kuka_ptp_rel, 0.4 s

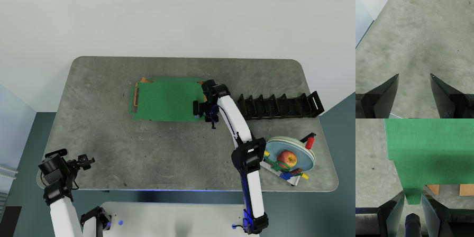R joints 20 138 133 -80 2 -71, 463 -147 70, 7 -1 -100, 100 1 7, 25. L joints 31 46 40 -43 7 8, 222 411 139, 59 22 -77, 35 -94 0, 48. Camera 15 13 959, 44 -1 -90, 2 -100 2

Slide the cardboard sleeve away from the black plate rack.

R: PTP_REL {A1 0.00, A2 0.65, A3 1.26, A4 -0.95, A5 0.02, A6 0.27}
R: GRIP(0.0)
L: GRIP(48.2)
